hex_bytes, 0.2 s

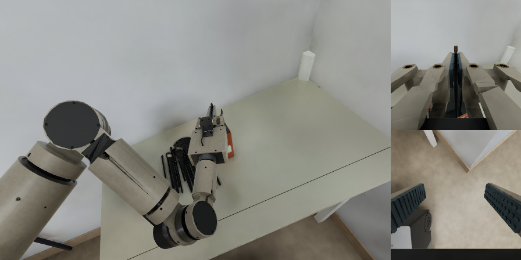R 459 841 -101, 14 95 29, 93 -2 -38, 76. L -41 385 384, 8 19 98, 100 -5 -7, 4. Base. Head 25 53. Camera 607, -18 75 63, 97 23 0

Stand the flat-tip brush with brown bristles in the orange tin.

80080080080080080000076B8008117FE8017FFFFF800800800800800
